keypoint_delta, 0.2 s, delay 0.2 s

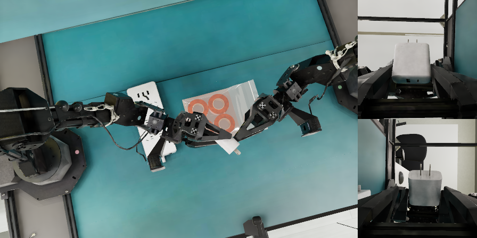R 131 787 114, -70 2 -71, -1 -100 -2, 60. L 94 782 109, 95 0 -30, -1 100 -3, 47. Camera 980, -1 98 20, 100 1 0

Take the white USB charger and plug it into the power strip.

R549497550500502501500493501 L459482491498506542508598546
